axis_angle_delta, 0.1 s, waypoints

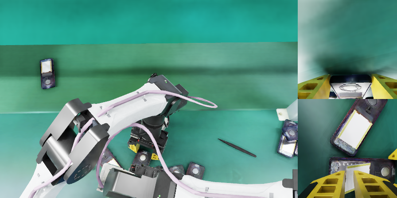R 130 46 51, 33 33 -88, 93 -30 24, 10. L 216 8 13, -38 16 -91, -40 -92 0, 45. Camera 13 0 763, 45 -1 -89, -2 -100 0

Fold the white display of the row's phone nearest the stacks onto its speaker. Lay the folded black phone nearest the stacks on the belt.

right position: 2.7 -1.1 1.0; rotation: -0.26 -0.95 -0.18 8.8; gripper: 0.9
left position: -0.4 0.4 0.0; rotation: 0.84 0.54 0.02 1.4; gripper: 3.0
